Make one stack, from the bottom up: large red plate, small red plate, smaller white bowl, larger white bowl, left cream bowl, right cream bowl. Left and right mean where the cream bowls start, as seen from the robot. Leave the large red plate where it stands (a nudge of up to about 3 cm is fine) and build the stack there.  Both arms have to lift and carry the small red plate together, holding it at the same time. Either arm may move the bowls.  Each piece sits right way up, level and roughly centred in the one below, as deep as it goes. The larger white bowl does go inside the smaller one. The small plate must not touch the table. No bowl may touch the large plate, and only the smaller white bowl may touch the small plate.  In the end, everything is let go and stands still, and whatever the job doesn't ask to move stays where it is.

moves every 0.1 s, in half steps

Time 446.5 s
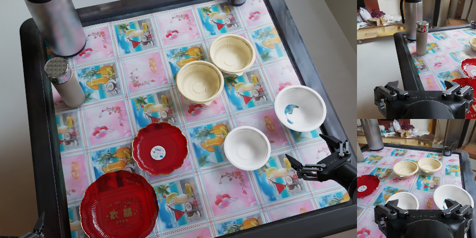C568 R576715319459557571587501550103e607674177 L412714279502556583600499498102e446667134

R487506502496500501460 L511506508496500497460
R477510506492500501460 L520512516493500495460
R455514513487500502460e544508538 L536514529489500492460e444508517
R443518514484500501460e607468563 L546520536486498489460e419504524
R431522512480496501466 L556524540484500487467
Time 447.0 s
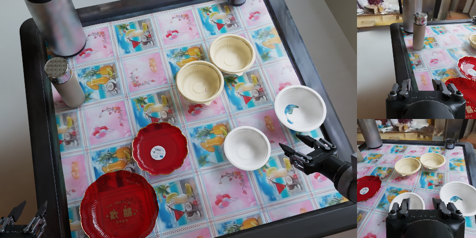C568 R568719322460564566588508547044e619672187 L419718285505564577600492501043e434668139

R432530506476494500478 L556524540484500487479
R432532504478494500491 L553530536482500489492e334444567
R436534505478496498500 L555530534482502489500e357464585
R437530511478496500500e565470649 L550530537481502491500
R437526513480496501500e545482648 L548528539482500489500
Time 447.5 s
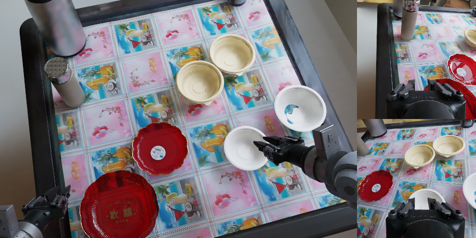C568 R552726324457575550587520545029e644661220 L432725295512574566598481504029e400661158

R442526518482498499500 L548528539482498489500e423508606
R438526516480498499500 L546528538484498489500e432508610
R438524520480498501500e495510625 L546528540484500489500
R442524520482498501500e486510617 L546530540482498489500
R443526523482500501500 L545528542482498489500e483538600
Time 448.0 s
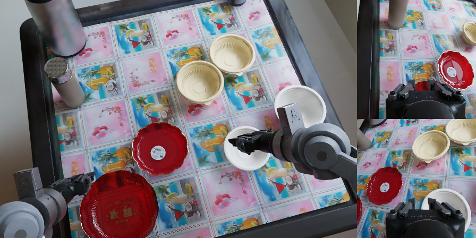C568 R536733327456583535587529540029e644663251 L446732304520582553595471510029e389668184

R442526520480500501500 L548528541482498487500e484528601
R440526520473500501500e464504612 L539530541478496486500
R443526523469500501500e461490617 L542532540474496483500
R450528528476500500500 L538532539478498486500e498514595
R451530524482500501500 L532536538482498489500e504512584
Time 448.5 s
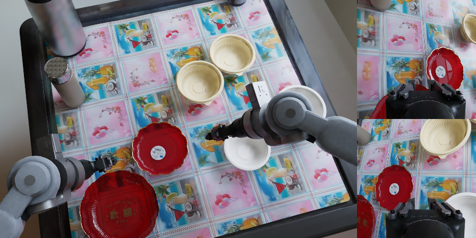C568 R521740331454588514586539532029e634666275 L458739314531587537590460518029e387675207

R472520511490500500500 L516524523489498494500
R478520510496500499500e483492538 L513522519494498497500
R474522508e481490537 L519524518e500498536
R473524505496500499500 L526526517496500499500e495490540
R479518504 L512518514
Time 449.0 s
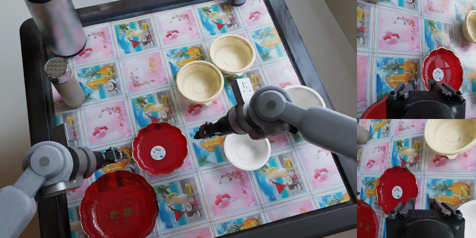C568 R514745333454588510586541530029e629667283 L463744318533588533589459521029e388675217

R485516505496500499500 L510516512496500497500
R489516504e491480529 L507516507e492486521
R491514503e495470532 L505514507e486476524
R498512502498500498500 L503512505
R498512502 L505512505498498500500
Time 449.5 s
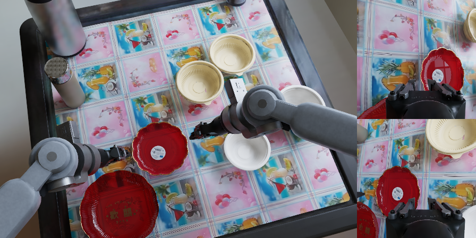C568 R512748333454589509586541529029e626665288 L465748320534588532588458521029e387674221

R493510503 L505510505e492484521
R494510501498500502500e494480521 L505510507498500498500e490476525
R494510501e496472526 L499510504
R503506505 L500506502
R504502503
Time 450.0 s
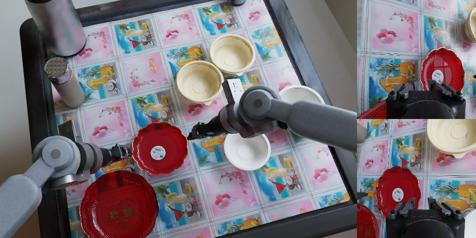C568 R510750334454588508586542529029e625662291 L466750321535588531588458522029e387671225

hold
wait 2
R494514501 L505512505
R487524502 L508524510
R480538501 L514536511
R478546500e472508523 L516544513e509502530
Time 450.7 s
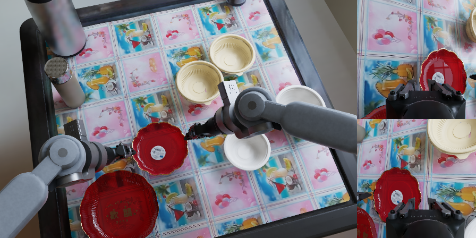C568 R507755334453588508586543528029e623664293 L469754323535588532588457522029e388673227

R480542499e475500526 L515538509e505494531
R487530502 L505528509
R493514505500498498472 L501514504498500502472
R498504502500500498472 L502506502498500500472
R500500502500500500482 L500500502500500500482
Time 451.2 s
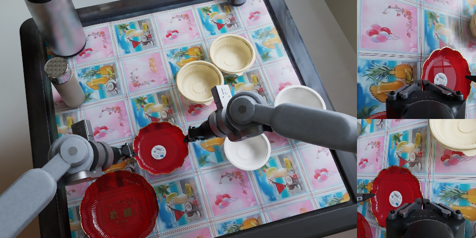C568 R505759335454589507586542529004e619664296 L470759325535589531588458522004e389673231

hold
hold
hold
R502486500 L498484500
R502470500 L498470500
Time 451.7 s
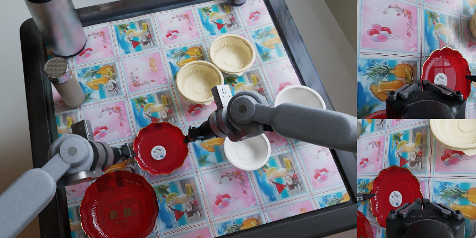C568 R505758334454588507586543528004e619663296 L470758324535589530588458522004e389673231

R501446504 L497446504e480466509
R501434504e512460512 L497434504e478460510
R501434504e512456514 L497434504
R504444503 L500444502
R502468502 L498468500
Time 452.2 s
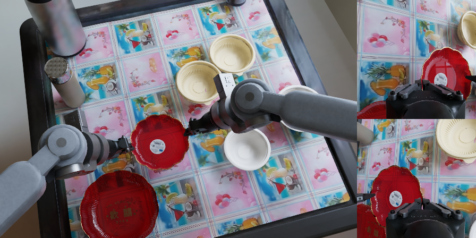C568 R505745334454588507586543528004e622656298 L470745324535589530588458523004e386666232

R502490502 L498488502
hold
hold
R496500489 L494500489
R489500480 L488500478
R478502462 L477500459
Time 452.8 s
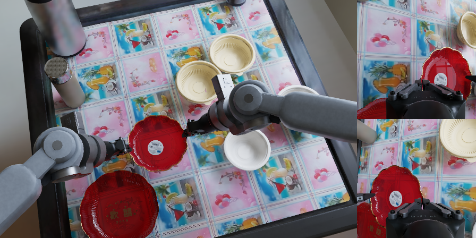C568 R504743333454588507586543529004e622656298 L469743323535588531588458522004e384665231

R472502449 L470500448
R470500442e486504510 L468500440e470454448
R468500440e484506511 L466500437e471448446
R468500440 L466498439500498500497
R468500440 L466498437
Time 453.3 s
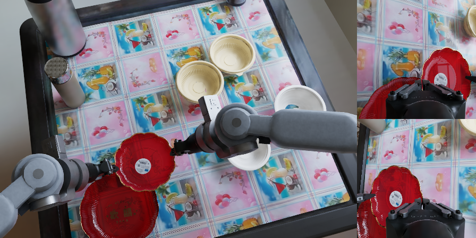C568 R494743318453588507586543529004e618659300 L460742308535588531587457523004e377653216

R468502438500498498497 L467500435
R468502440 L466500437
R470502440 L466500437
R468502438 L466500437
R468504438e470540497 L466502437
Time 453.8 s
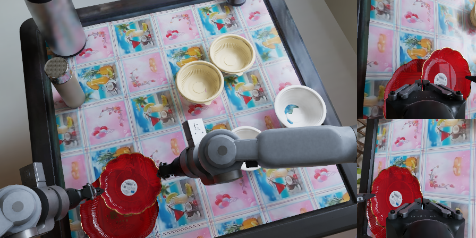C568 R486742303454588507586542529004e611665302 L451742293535588532587457523004e374640202

R468504438500498500497e468544495 L467502435
R470512442 L468510440
R473520447 L469520444498498502497
R481538458 L479536456
R487548471 L485546469
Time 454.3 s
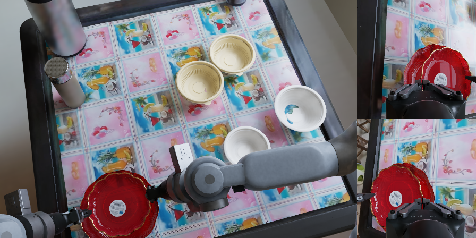C568 R479746291453588507585543530004e604673301 L444745281534589532588458524004e374629194

R495548485 L493548483
R501544494 L497542491
R502534500e499520484 L498532498
R502528500e498518486 L498526498
R498514500498500498514 L504512501500500498514
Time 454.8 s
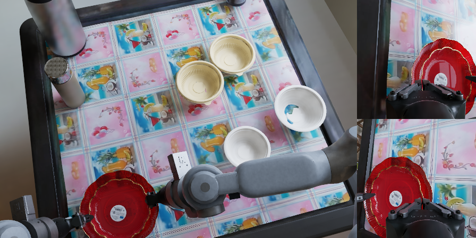C568 R478755289454588507585542530005e603678298 L444755279534589531588458524004e374633196

R494502499498500498512 L508502501500500498512
R496486499500500500510 L502488498500500500510
R506480503 L494478497
R511468506 L488468498
R513458506 L488462498
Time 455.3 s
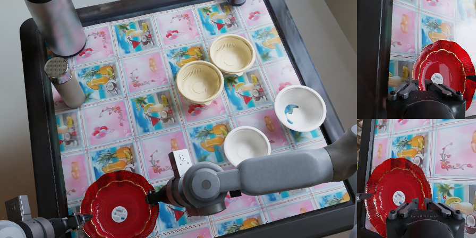C568 R480752290455589506586542530015e604677298 L442751278534589531588459524015e374630195

R517446507 L485450495
R521438508e527484495 L481440495
R511458506e517494493 L488462498
R500482500 L500486502
R499498494 L506498499
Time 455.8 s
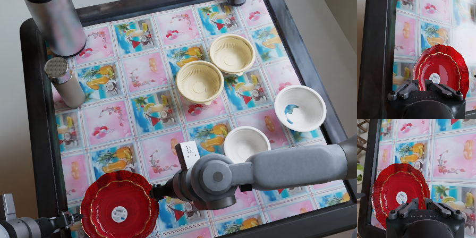C568 R483743292454589507586542530015e608674298 L438743278533589531588459524015e375622190

R499498496 L506498499
L504498499
L504498501
L504498501
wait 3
R513500504500506500519 L497488495
R529500509500510500519 L489478492
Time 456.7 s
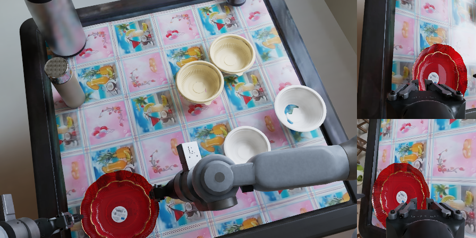C568 R484743291454589507586542528025e610673297 L438741277534589531588458524015e375620189

R550500515500518502514 L480468488
R562498519500524502500 L478460484
R570500518498526502500 L476458484
R566498520500526502500e564484448 L476458484
R570500520500526500500e560482446 L476458484
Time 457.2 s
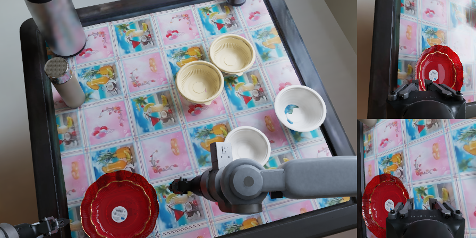C568 R500743296456588516590544509033e624668287 L432731273534589531588458524015e379609183

R568500516498526502500 L476458486
R568500520500526502500 L482466489e517444493
R570500518500526502500 L483474491e516448501
R570498518498526502500 L492488490
R572500519498526500500 L499498496
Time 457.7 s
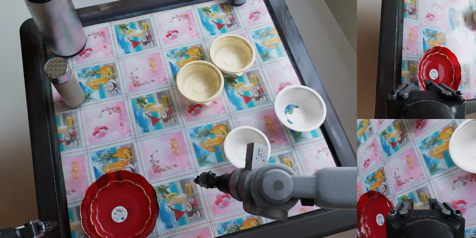C568 R517742301459588525588545487033e637659276 L428725271534589531588458524015e382598181

R569500522500526500500 L502500498
R568500518500526502500e538458454 L500500498
R570500518500526502500e536456454 Le502484514
R570500516498526500500 Le501480516
R572500519498526500500
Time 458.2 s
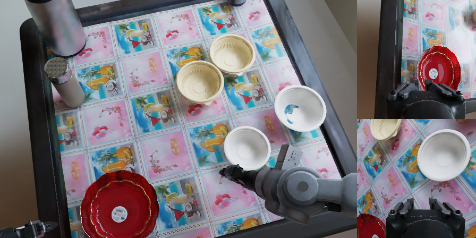C568 R532743305464588532583546469033e645649267 L428725271534589531588458524015e382597182

R569498522500526502500
R572500521500530500500
R568502518500534500500
R560504515498532502500 Le502486513
R556506516498530502500 Le501484516
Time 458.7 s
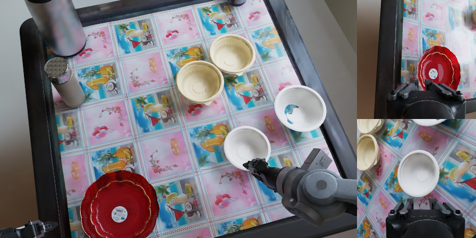C568 R549743310473587540569547445033e650637261 L428725271534589531588458524015e382595184

R554508517500518500500
R548510514500506498500
R544512514
R532508512502504498500
R527510509 Le502486514
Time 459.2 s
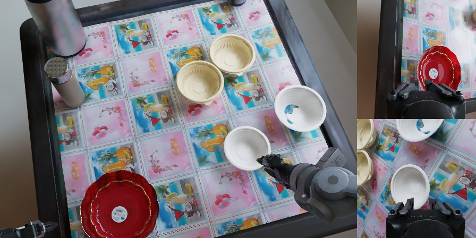C568 R558744313475587542566547441033e651631258 L428725271534589531587458524015e382594185

R522512504 Le501484516
R520514501498502500500
R518512503
R518510503500504498500
R516508503
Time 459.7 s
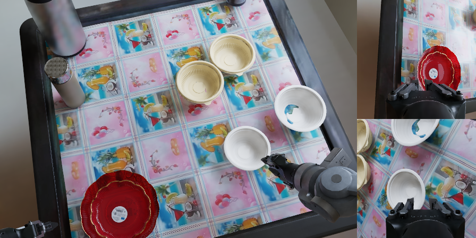C568 R562746314476587542564547440033e651629258 L428725270534589531588458524015e383592187

R514508500 Le502488513
R514508502 Le502486514
R510506502
R506504501
R504502501
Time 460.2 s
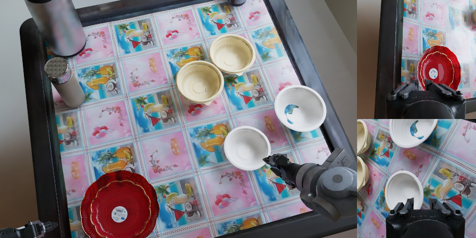C568 R563747314476587543564547440033e651629258 L428725270534589531588458524015e383590188

R504502501
R504502501
R504502501
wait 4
R497512506
R492526511
R487538516
R486544520
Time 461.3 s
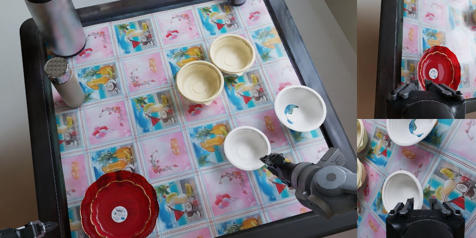C568 R562753316476587542564547439033e650635260 L428725270534589531588458524015e383590188

R491538517
R494528513
R497514508500500500467
R498506502500500500467
R498500500500500500477
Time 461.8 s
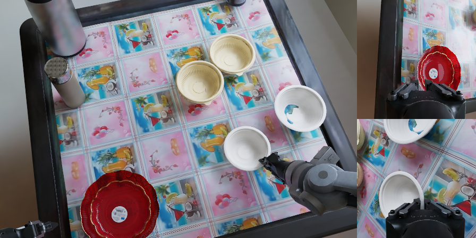C568 R560757319476587543564547440008e649640261 L428725270534589531588458524015e383590188

R498502498500500500493
R498502498500500500493
R498502498498500500493
R498488498
R498474498
R498448500
R495428503
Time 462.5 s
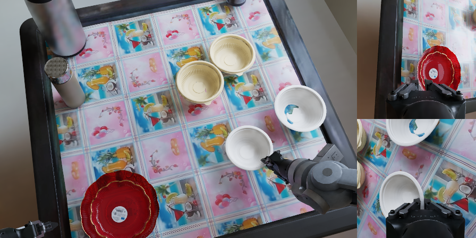C568 R561753318477588541564546438008e650637261 L428725270534589531588458524015e383590188

R495428505
R493434503
R495460503
R493484503
R498498502
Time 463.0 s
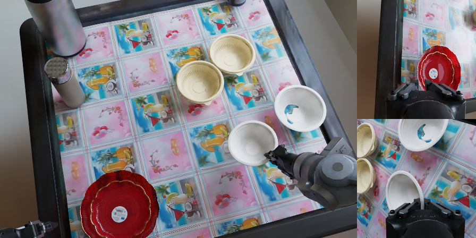C568 R561741318477588542564546439007e651629258 L428725270534589531588458524015e383590188

hold
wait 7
R483500493500496500494
R468500488500490502494
R447498481500482502494
R437500477500478500494
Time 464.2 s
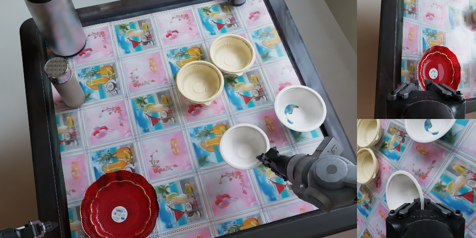C568 R555742316474588540568546444007e651632259 L428725270534589531588458524015e383590188

R428498473500478502494
R428500471499478504494
R428500469499476504494
R430502470498476502494
R430500472498476502494
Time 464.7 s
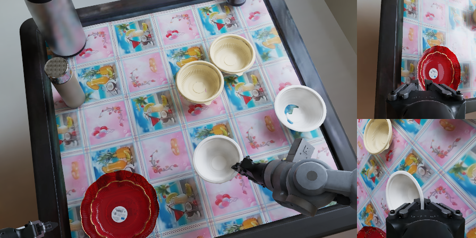C568 R536741309464588532579547460007e647646265 L428725270534589531588458524015e383590188

R428500473500476502494
R429502474500476502494e475564516
R430502472498474502494e471566515
R433502474498478502494
R433502476500480502494
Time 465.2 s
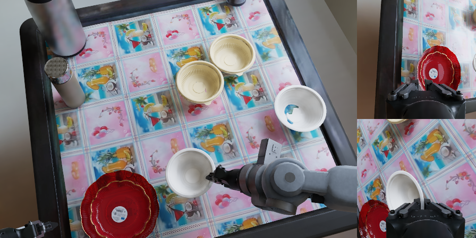C568 R520742302458587523585548476007e641659270 L428725270534589531588458524015e383590188

R431502476500480502494
R429502474500478502494
R429502474500478502494
R431502474500478502494e450556522
R431502474500476500494e446556519
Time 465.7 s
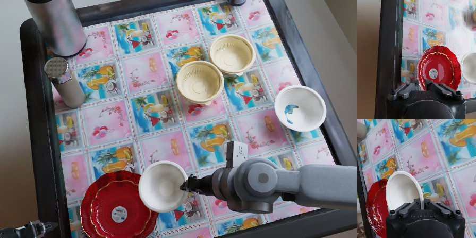C568 R501742295452587513587549495007e628673278 L428725270534589531588458524015e383590188

R431502476498478502494
R431502476498480502494
R433504474500482500494
R430504472500490500494
R431504474
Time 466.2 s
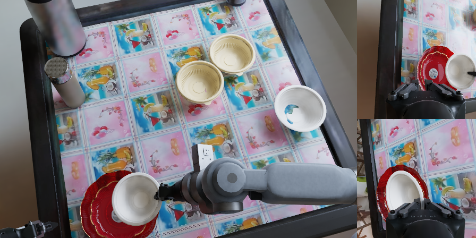C568 R484742289450587506587549507007e612684283 L428725270534589531588458524015e383590188

R434512472e431550498
R437520475e434548493
R459542479
R478558488
R495562491
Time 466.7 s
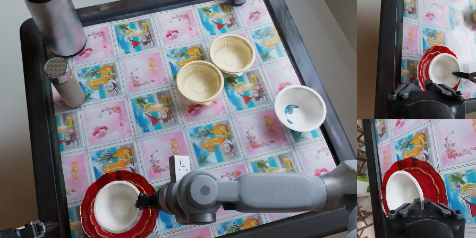C568 R472749285450586506586550507007e601693282 L428725270534589531588458524015e383590188

R501552492
R503540494
R505532497
R507526495
R509518493e502506488
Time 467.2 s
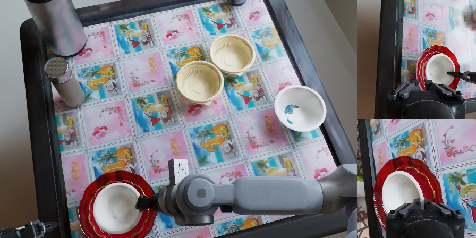C568 R472755285449586507586550507008e601694281 L428725270534589531588458524015e383590188

R508512491498500498514e502506488
R508510491498500498511
R505506495498500498509
R503502496
R511484498500500500517
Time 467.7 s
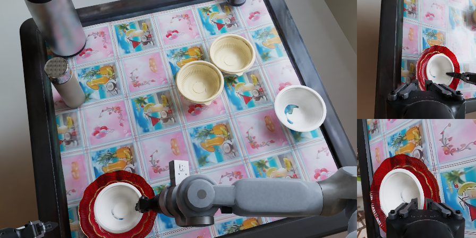C568 R473756284450587506587549507020e602694280 L428725270534589531588458524015e383590188

R518464499500500500517
R526446502500500500512
R528436505
R518458503
R504484503
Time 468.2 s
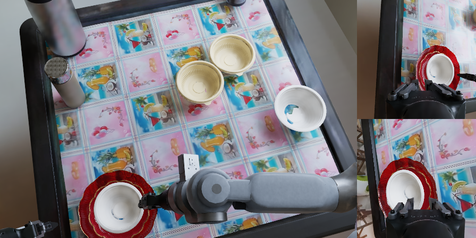C568 R478745285450587506587549507033e607691281 L428725270534589531588458524015e383590188

hold
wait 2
R517500507500504500500
R532500514500506500500
R550498519500508500500
R559496522500512500500
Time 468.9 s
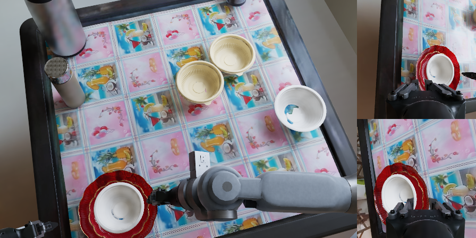C568 R485745288451587509587549503033e613687279 L428725270534589531588458524015e383590188

R566496528500514500500
R567496526500512500500
R568496528500512498500e557466465
R566496528500512498500e553466463
R567496526500512500500
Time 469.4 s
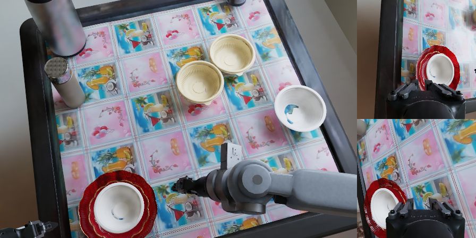C568 R501744296452587514587549493033e627678272 L428725270534589531588458524015e383590188

R569496526500512500500
R568496528500514498500
R568496528500514498500
R567496526500512500500
R570498528500512498500
